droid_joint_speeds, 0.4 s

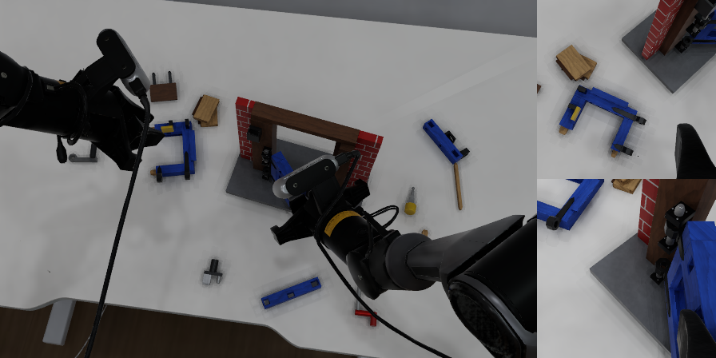R joints 43 117 -41 8 -34 -3, 327 -18 98, 61 48 -64, 61 -79 -1, 16. L joints -4 89 -53 -41 42 74, 334 182 228, 32 -49 -81, -78 -63 7, 24. Camera 5 -17 886, 39 5 -92, 13 -99 0

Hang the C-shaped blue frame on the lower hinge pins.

[-0.01, 0.04, -0.01, -0.01, -0.03, 0.01, 1.00, 0.00, 0.00, 0.00, 0.00, 0.00, 0.00, 0.75]
